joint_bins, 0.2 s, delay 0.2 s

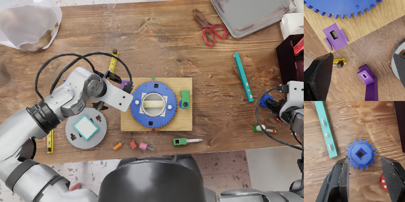R joints -2 -65 -8 15 59 48 12, 252 -397 64, 55 -7 -83, -14 -99 -1, 37. L joints -82 69 -78 -13 -6 17 -63, 289 118 116, 11 -21 -97, -84 50 -20, 75. Camera 106 9 737, 24 -1 -97, -5 -100 0

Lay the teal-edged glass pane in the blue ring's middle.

128 128 128 128 128 128 128 121 132 137 127 131 129 108 127 242
